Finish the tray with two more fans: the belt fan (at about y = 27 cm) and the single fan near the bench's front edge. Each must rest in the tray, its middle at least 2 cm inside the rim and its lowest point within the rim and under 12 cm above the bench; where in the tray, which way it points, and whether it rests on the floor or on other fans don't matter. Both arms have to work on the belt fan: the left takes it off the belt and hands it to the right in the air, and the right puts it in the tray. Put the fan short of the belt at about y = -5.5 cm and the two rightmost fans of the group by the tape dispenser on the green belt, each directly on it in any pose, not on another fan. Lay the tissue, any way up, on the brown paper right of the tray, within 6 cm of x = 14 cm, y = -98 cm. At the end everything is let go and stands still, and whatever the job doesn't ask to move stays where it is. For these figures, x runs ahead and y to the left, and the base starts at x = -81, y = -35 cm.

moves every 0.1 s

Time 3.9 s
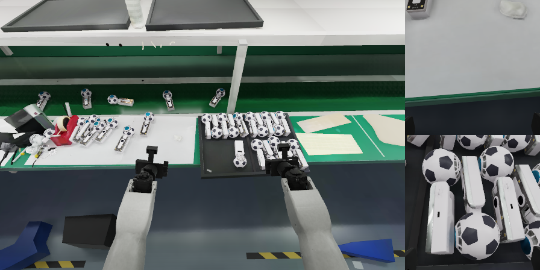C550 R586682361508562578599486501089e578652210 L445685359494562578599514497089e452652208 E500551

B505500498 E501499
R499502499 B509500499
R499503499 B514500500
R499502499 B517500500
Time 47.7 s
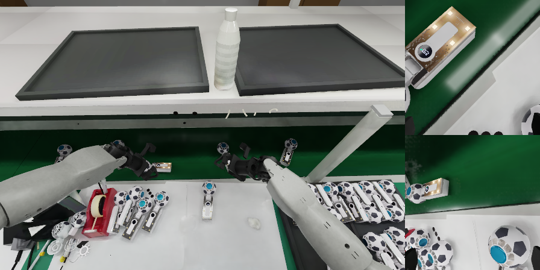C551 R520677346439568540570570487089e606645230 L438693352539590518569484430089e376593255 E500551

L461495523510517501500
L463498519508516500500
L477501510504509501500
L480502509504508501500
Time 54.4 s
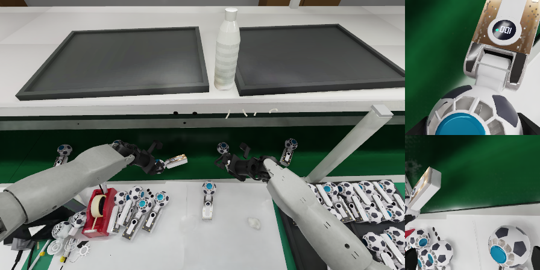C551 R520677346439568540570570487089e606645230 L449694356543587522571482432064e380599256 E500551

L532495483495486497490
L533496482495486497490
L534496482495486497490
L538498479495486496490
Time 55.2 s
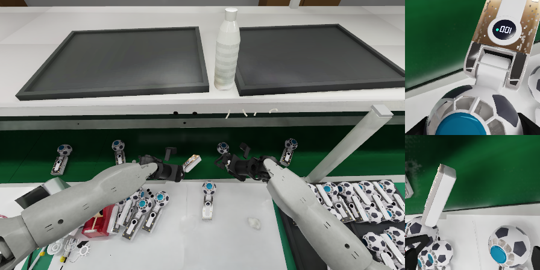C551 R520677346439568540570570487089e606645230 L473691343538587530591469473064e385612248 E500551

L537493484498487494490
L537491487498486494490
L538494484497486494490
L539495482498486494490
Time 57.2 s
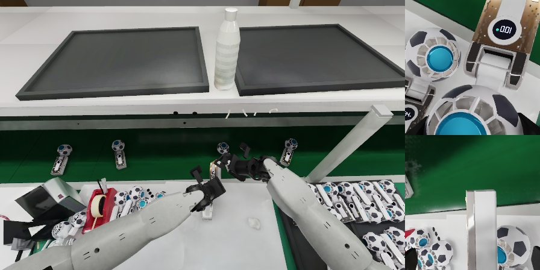C551 R520677346439568540570570487089e606645230 L512686324532582547580450532064e404632240 E500551

L505496500e497495508
L501495504
L497492510
L498494507
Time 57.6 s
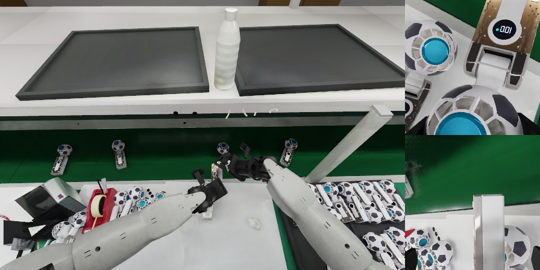C551 R520677346439568540570570487089e606645230 L514686324533582547580450532064e404632241 E500551

L499496504
L499497503
L500497502
L501498501
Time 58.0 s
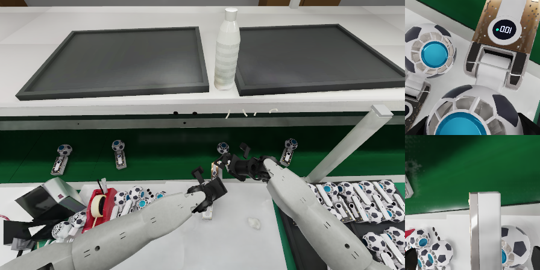C551 R520677346439568540570570487089e606645230 L513685324533582548580449532064e404632242 E500551

hold
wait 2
B500496500
B499491500
B498486500
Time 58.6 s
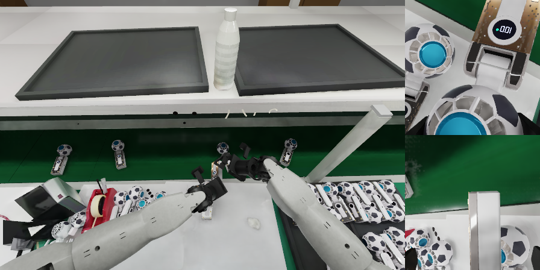C551 R520677346439568540570570487089e606645230 L514685324533582548580449532064e404632242 E500551

B497483500
B496482500
B495481500
B494481500
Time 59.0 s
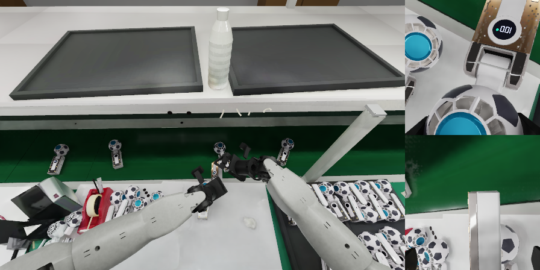C551 R519675349439568540570570486089e604643232 L513683327533582548580449531064e402629245 E500551

B494481500
B494481500
B494481500
B494482500
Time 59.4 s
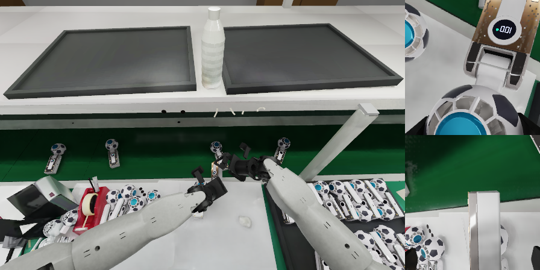C551 R518675347439568540570570486089e602643230 L511683326533582547581449531064e400630244 E500551

B494482500
B494482500
B494481500
B494481500
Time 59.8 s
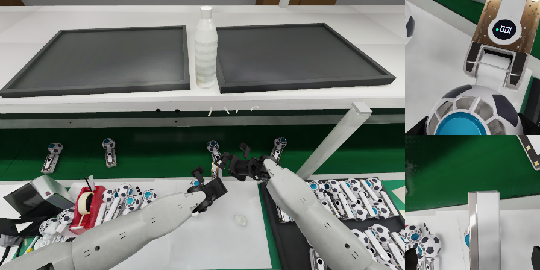C551 R519673343439568540570570486089e604641226 L512681321533582547580449531064e402628240 E500551

B494481500
B494481500
B495481500
B495481500
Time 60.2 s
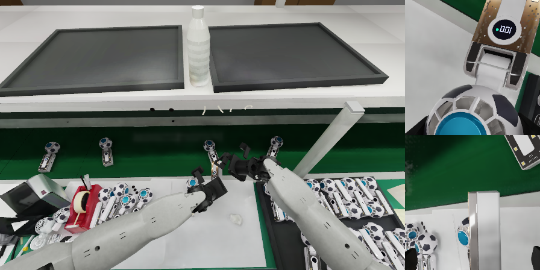C551 R524675349439568540570570487089e609643232 L517683327533582548580449531064e407630245 E500551

B495481500
B494481500
B494482500
B494482500
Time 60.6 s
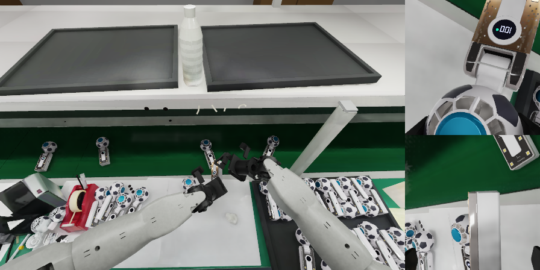C551 R521676347439568540570570487089e606644230 L514684325533582548580449531064e404631243 E500551

B494482500
B494481500
B494481500
B494481500
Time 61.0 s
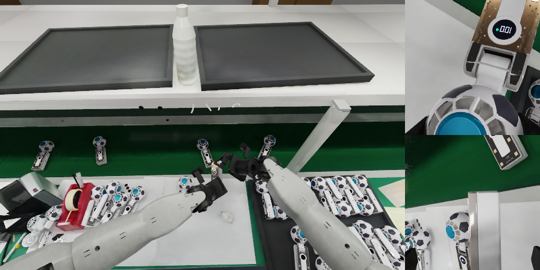C551 R527673348439568540570570487089e612641231 L520681326533582548580449531064e410628244 E500551

B494481500
B494481500
B494481500
B494481500
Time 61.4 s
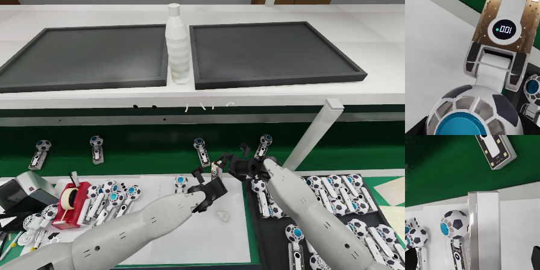C551 R521675347439568540570570487089e607643230 L515683325533582548580449532064e405630243 E500551

B495481500
B495482500
B495482500
B494482500
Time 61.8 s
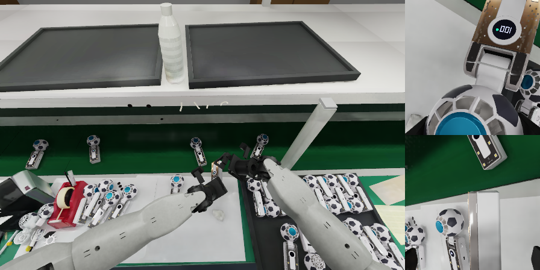C551 R523674347439568540570570487089e608642231 L516682326533582548580449531064e406629243 E500551

B494481500
B494481500
B494481500
B495486500
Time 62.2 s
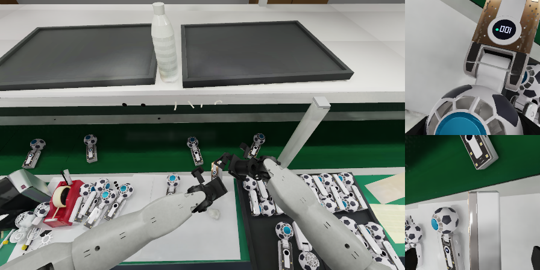C551 R522677346439568539570570487089e607645230 L515685324532582548580449532064e405632242 E500551

B497491500
B498495500
hold
hold
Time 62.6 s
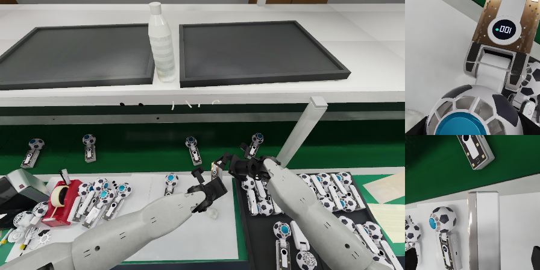C551 R520674348439568539570570487089e606642232 L514682326532582548580449532064e404629243 E500551

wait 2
R497505503500500501495
R493510505499500501495
R491514507499501500490
R486512506499501500490e494499511
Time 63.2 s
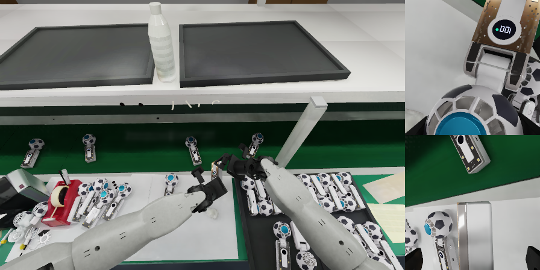C551 R519678350439569539570570486078e605642234 L514682326532582548580449532064e404629243 E500551

R487509506499501500490e497498511
R495503506500500500490
R499502507500501501490
R497504505500501500490
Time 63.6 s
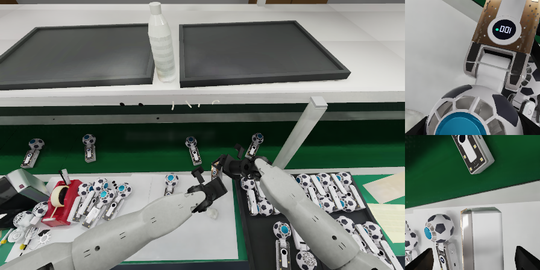C551 R516681351439569539570570485062e603642236 L514682326532582548580449532064e404629243 E500551

R496507503499501500490
R494504503500500500490
R493504503500500501490
R493505503500500501490
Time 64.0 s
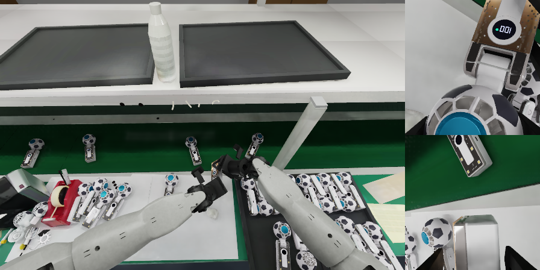C551 R515683353439569539569570484046e602642237 L514682326532582548580449532064e404629243 E500551

R496504502500500500490e500498506
R497501501500500500490e502498505
R499498501500500500490
R501498501500500500490
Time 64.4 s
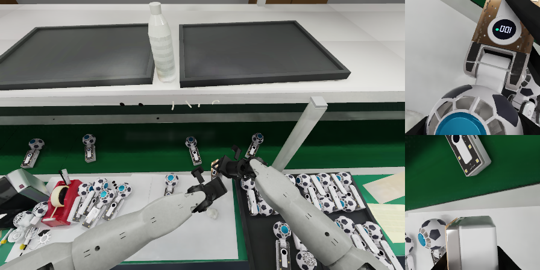C551 R514685353440570539570569484031e602642238 L514682326532581548580449532064e404629243 E500551

R499497501500500501490
R499497501500500501490
R499497501500500501495
R499497501500500501495
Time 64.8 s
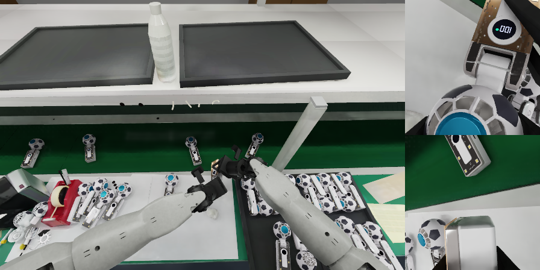C551 R514685353440570539570569484030e602642239 L514682326532581548580449532064e404629243 E500551

R499497501500500501495
R499498501500500501505
R499498500
R499498501
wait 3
R500499500500500500490 L499500500500500500527
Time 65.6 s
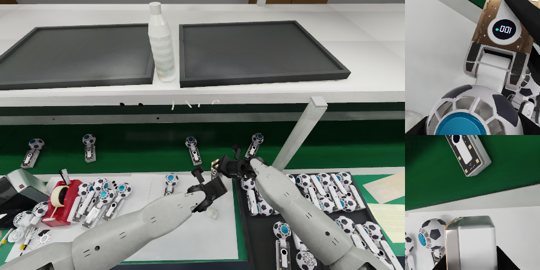C551 R514684353440570539570570484030e602642239 L514682326532581548580449532065e404629243 E500551

L499500500500500500527
L500500500500500500524
R502503500500500498473 L500500500500500500506
R502505498500500498473
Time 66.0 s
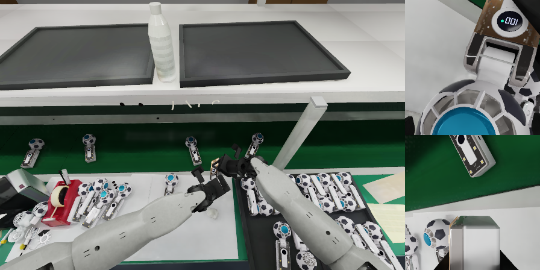C551 R513683353439569539569571484028e602642239 L514682326532581548580449532089e404629243 E500551

R501504498500500499473
R501503498
R500502499
hold
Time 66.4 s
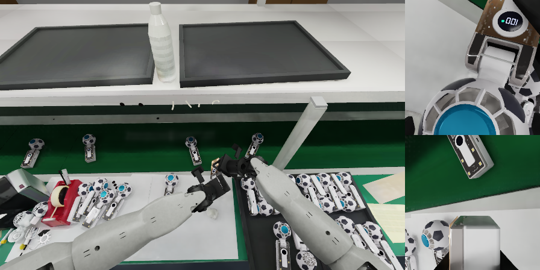C551 R514684354439569539569570484028e602642239 L514682326532581548580449532089e404628243 E500551

L496492495
L493484490
L490476486
L487474485
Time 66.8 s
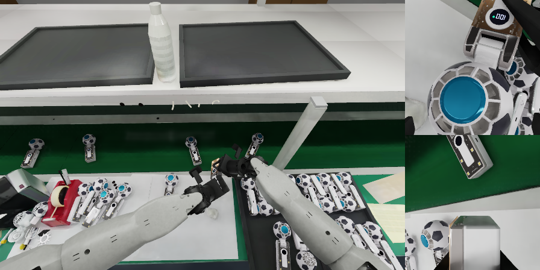C551 R514684354439569539570570484028e602642239 L512675323533581548580449531089e400626242 E500551

R506500490500499496490 L488474484e477481502
R513500481500499493490 L487475484e477479505
R518499472501499491490 L484486493501501503500
R523502469501499490490 L483496502503501504500
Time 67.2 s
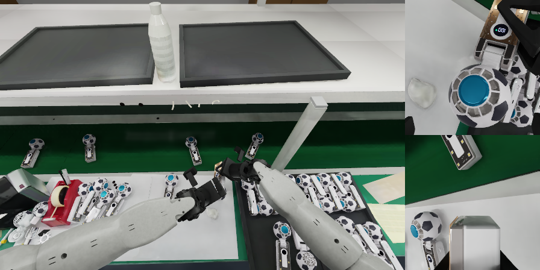C551 R518683347446574539576563485028e607641234 L507667317532581548581449531089e393620242 E500551

R523502467501498489490 L481508500502502507500
R522501468501498489490 L479512496502503508500e486484505
R522500468502498489490 L477511497502503508500e484481505
R522500469502498490490 L474507503504502508500
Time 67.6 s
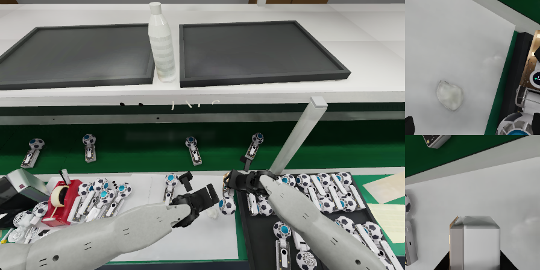C551 R527683334456581539585551489028e616639226 L500672315526583549586457527089e388615242 E500551

R523500469502498489490 L475505504505502508500
R523500468502498489490 L477510497503504508500
R522500467502498489490 L477512495503504508500
R522500467502498489490 L476510497504504508500e488486499
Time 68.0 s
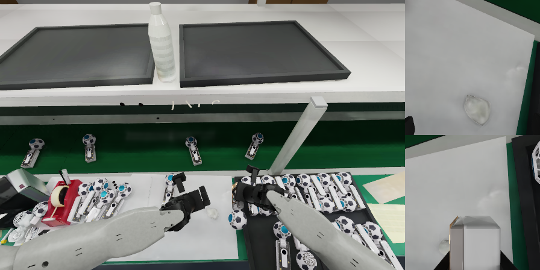C551 R535683322468585541592538492028e625635219 L491676314520583553592465520089e384611241 E500551

R522500468502498489490 L477510497504504508500e488486500
R522500468503497490490 L476509500504504508500
R523500468503497490490 L476506504505503508500
R524501468503497489490 L476510499504504508500
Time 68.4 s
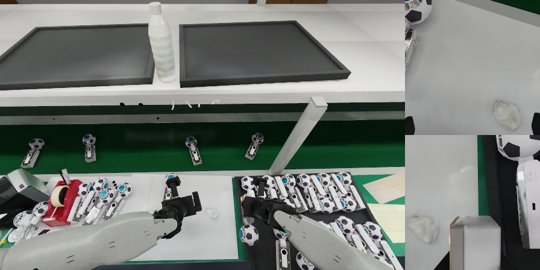C551 R544683310479587544597525497028e633630212 L483680313514581557596474513089e380607239 E500551

R523500468503497489490 L477512496504504508500
R522499468503497489490 L476511497504504508500
R523503468503497489490 L476511497505504507500
R522507469502497490490e512487474 L476512495505505507500
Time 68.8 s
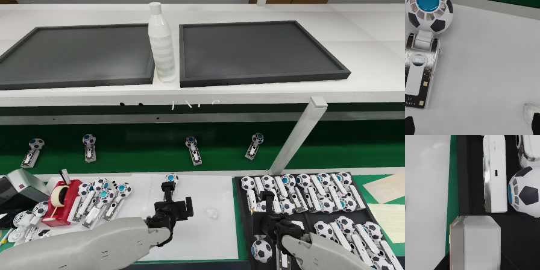C551 R552683298490587548599510503028e641623205 L475683312510578562598483505089e376604237 E500551

R520518473500497491490e505493474 L475513494504505508500
R516527474498497492490 L476512495504504507500
R508531482497498496490 L478510497504504506500
R506527494498499498490 L481510496504504506500
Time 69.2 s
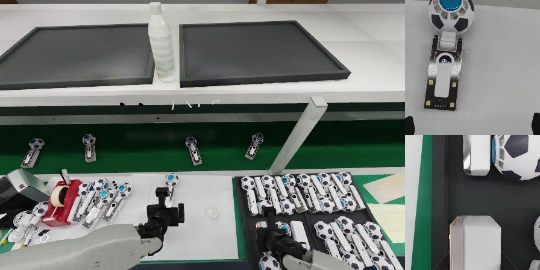C551 R557694289495589545600502506028e641622198 L466688311508575566600492498089e374601234 E500551

R505521501498500498490e485511488 L484508497503503505500
R502511502e484512485 L491505498502501502500
R497510498 L492503499502501502500e499501491
R494514492497500501490 L493504499502502502500e499502490
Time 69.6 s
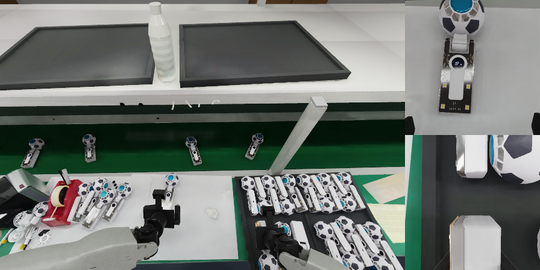C551 R557698290496590544600502506028e637625195 L463689311507572569600495495089e373600231 E500551

R502513498 L492507495501502503500
R502509501499501499490e486509489 L492507494
R500507501e484510486 L493503498
R497508498498500500490 L493502500501501502500
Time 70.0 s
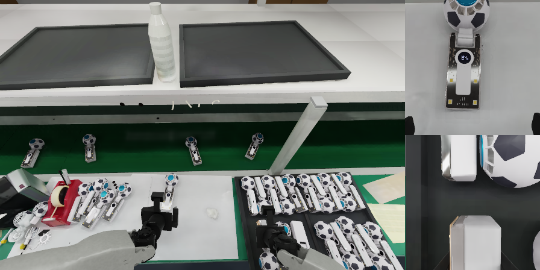C551 R558702291498590544600500505028e633628192 L461690310506572569600497494089e372600230 E500551

R495512492496499501490 L493503499502501502500
R500509499 L494504498501501502500
R502504502e489506490 L496503498
R501500502e490505491 L498501500
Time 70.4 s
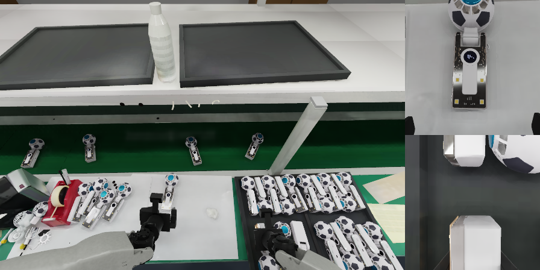C551 R559705291497591542600500506028e631629191 L459691309506571570600499493089e372599229 E500551

Le500502495
R495502494 Le500502495
R499500498 L499502497
L499503497
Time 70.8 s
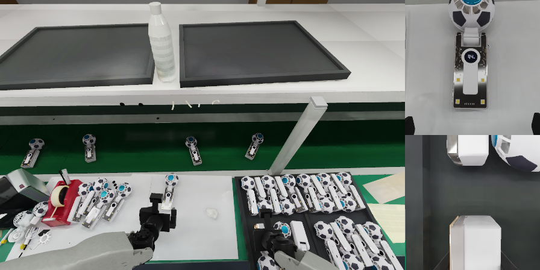C551 R558705290497591541600501506028e630630189 L459692309506571570600499492089e372600228 E500551

L499500501
L499499502
hold
hold
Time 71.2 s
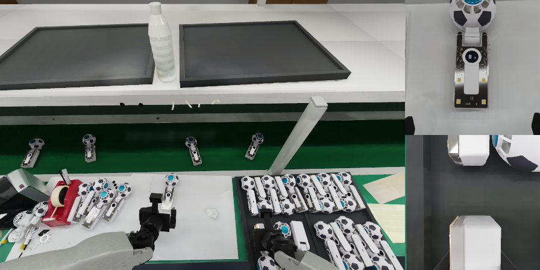C551 R558705290497591541600501506028e630630189 L459692309506571570600500493089e372600228 E500551

hold
hold
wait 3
R500500500500500500533 L501509512500501500495
R500500500500500500533 L501517523500501500495
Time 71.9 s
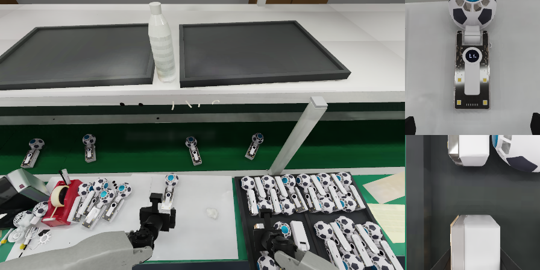C551 R557705290497591542600501506042e630630189 L458694311506572569600500492086e373601229 E500551

R501500500500500500529 L500523530501500500490
R501501500500500500509e492503493 L504521532501500500490
Re490504491 L504522531501500500490
R498502497 L505523530501500500490e519522508
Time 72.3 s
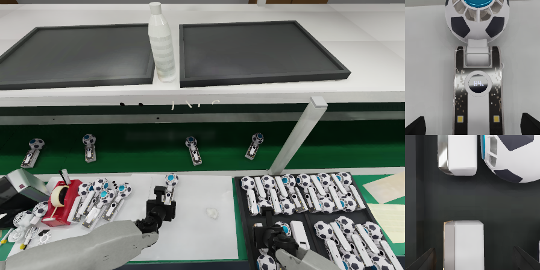C551 R559704291498591542600500505059e628630188 L458704323506571570600500491070e378607233 E500551

R495503494 L504518524501499500490e517519505
L504515514500500499490
R503499503 L506513503499501499490
R501500501e491504493 L501508505500500500490
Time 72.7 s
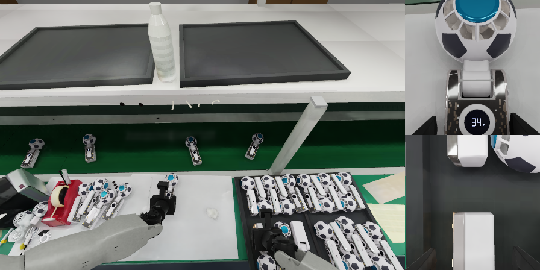C551 R558704290497591542600501506059e628631187 L459709329507571570600500491053e382612235 E500551

R500500500e492504493 L501503504500499500490
R498501497 L501501503500500500490
R499495498 L501500502500500500490
R502487502 L500500501500500500490
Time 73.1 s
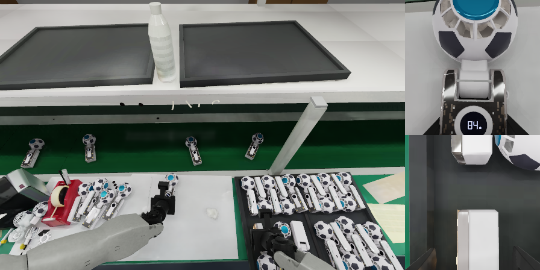C551 R557704289496591541600501506059e626631185 L460710329506571570600500491043e383613235 E500551

R502479502 L500489501500500500495
R502476502 L499479501500500500495
R500475501e494501491 L500468505501500500495
R499476501e492502491 L497462511502499500505e490490496
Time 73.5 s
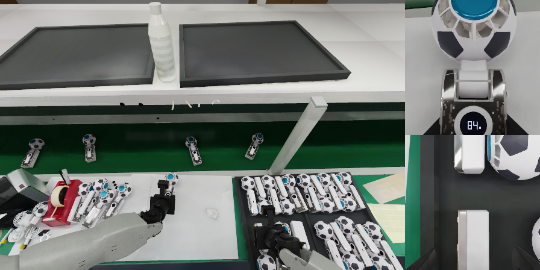C551 R558695290497591542600500506059e626631184 L460703329506572569600500491042e381610235 E500551

R493478502500499500500 L498467522e496495501
R486479502500497500500 L499477527501499500500
R483483506501497500500 L499492528500498501500
R480487509502496501500 L501495536
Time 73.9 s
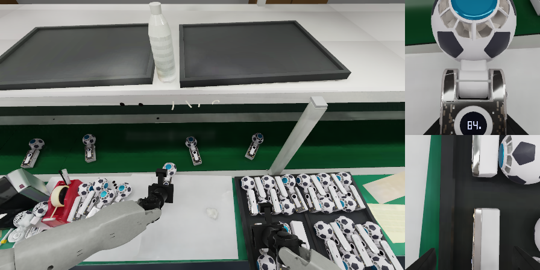C551 R553689290496591541600500510059e623633184 L458696338504572569600501493042e381610237 E500551

R478493511502496501500 L502496541502498499500
R478497511502496500500 L502497540
R478500512502496500500 L501497540501498499500e518513514
R479501511502496500500 L501497540e519514513
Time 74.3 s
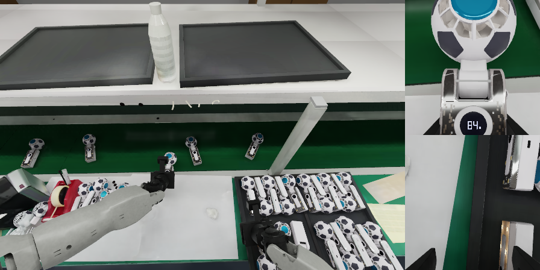C551 R543688292493591542599501516059e619636188 L457696353503572570600500496042e387614244 E500551

R480501512502496500500 L503499537502498500500
R479500512502495500500 L504503532500498500500
R478500512502495500500 L504500536
R478501511502496500500 L503496541502498499500
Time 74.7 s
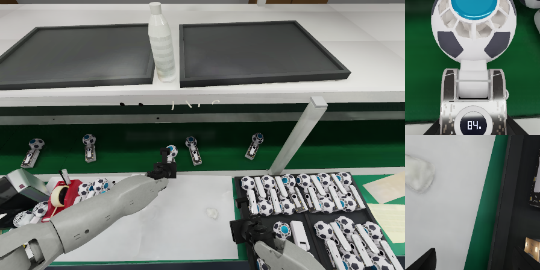C551 R535690295490590543597501522059e615639194 L458699365501572569600500498042e394617250 E500551

R478501511502496500500 L500494543503498500500
R478501511502496500500 L501496541502498500500
R479500512502496500500 L502501538
R479500512502495500500 L503504537501498499500e527509518
